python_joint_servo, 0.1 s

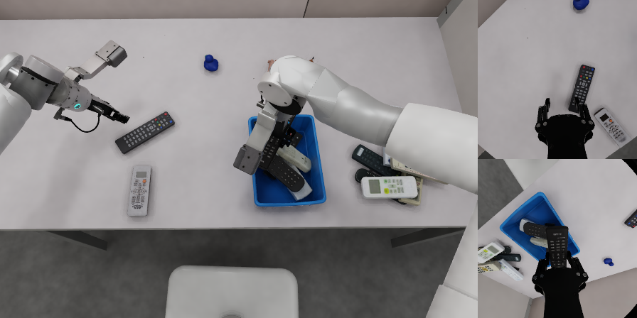R joints 105 28 -115 -86 8 -6 72, 469 -121 146, 4 -5 -100, 50 86 -3, 44. L joints -91 47 111 -63 -73 47 -27, 585 267 79, 29 -21 -93, -60 -80 0, 63. Camera 148 -5 849, 36 -5 -93, -4 -100 3
right.servo_j([1.827, 0.489, -2.015, -1.510, 0.145, -0.109, 1.258])
right.gripper.move(0.044)
left.servo_j([-1.595, 0.827, 1.930, -1.091, -1.282, 0.824, -0.479])
left.gripper.move(0.063)

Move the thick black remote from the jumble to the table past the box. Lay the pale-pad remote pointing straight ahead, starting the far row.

right.servo_j([1.771, 0.310, -1.982, -1.365, 0.166, -0.157, 1.256])
right.gripper.move(0.000)
left.servo_j([-1.613, 0.840, 1.974, -1.190, -1.177, 0.704, -0.603])
left.gripper.move(0.064)
